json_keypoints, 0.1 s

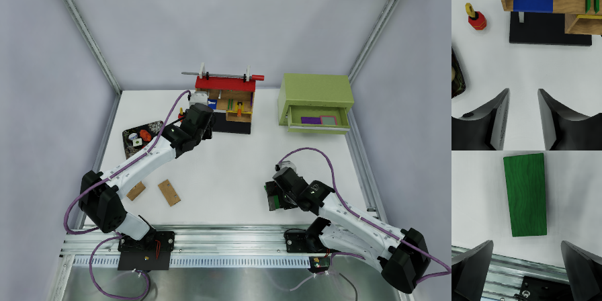R 135 -193 65, 42 14 -89, 20 -98 -6, 86. L 364 103 219, 82 -6 -57, -6 -100 2, 36. Camera -174 2 951, 51 1 -86, 1 -100 -1
{"right": {"points": [84.4, -210.5, 172.6, 124.6, -141.3, 68.6, 145.9, -245.2, 62.0]}, "left": {"points": [265.1, 109.8, 287.1, 362.1, 75.1, 219.6, 365.3, 131.0, 218.6]}}

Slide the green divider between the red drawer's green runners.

{"right": {"points": [77.1, -214.3, 177.5, 109.5, -147.5, 69.1, 137.2, -250.5, 66.5]}, "left": {"points": [265.0, 109.9, 287.0, 362.0, 75.2, 219.5, 365.2, 131.0, 218.5]}}
